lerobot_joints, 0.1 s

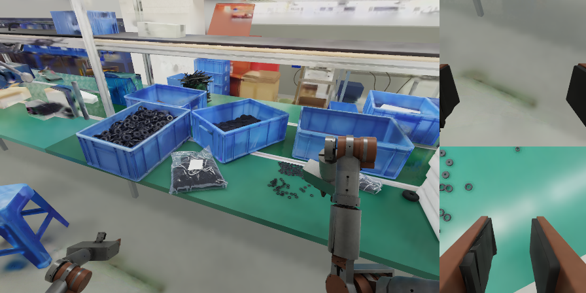R joints -54 102 102 -110 -45 115 26, 656 -364 124, 32 -38 -87, -76 -65 0, 23. L joints -81 -90 91 -99 14 44 -21, 665 462 -161, 74 1 -67, 2 -100 0, 72. Torso joints 387. Base. Camera 144 2 633, 85 0 -53, 0 -100 0
{"right_j1.pos": -54.3, "right_j2.pos": 102.0, "right_j3.pos": 102.5, "right_j4.pos": -110.4, "right_j5.pos": -45.1, "right_j6.pos": 115.5, "right_j7.pos": 25.7, "right_grip.pos": 32, "left_j1.pos": -81.4, "left_j2.pos": -90.3, "left_j3.pos": 91.1, "left_j4.pos": -99.4, "left_j5.pos": 13.8, "left_j6.pos": 44.4, "left_j7.pos": -20.6, "left_grip.pos": 100, "t1.pos": 387.0, "forward.pos": 0.0, "left.pos": 0.0, "turn_left.pos": 0.0}

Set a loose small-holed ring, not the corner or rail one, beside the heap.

{"right_j1.pos": -54.3, "right_j2.pos": 102.0, "right_j3.pos": 102.5, "right_j4.pos": -110.4, "right_j5.pos": -45.1, "right_j6.pos": 115.5, "right_j7.pos": 25.7, "right_grip.pos": 31, "left_j1.pos": -81.4, "left_j2.pos": -90.3, "left_j3.pos": 91.1, "left_j4.pos": -99.4, "left_j5.pos": 13.8, "left_j6.pos": 44.4, "left_j7.pos": -20.6, "left_grip.pos": 100, "t1.pos": 387.0, "forward.pos": 9.9, "left.pos": 0.6, "turn_left.pos": 1.1}
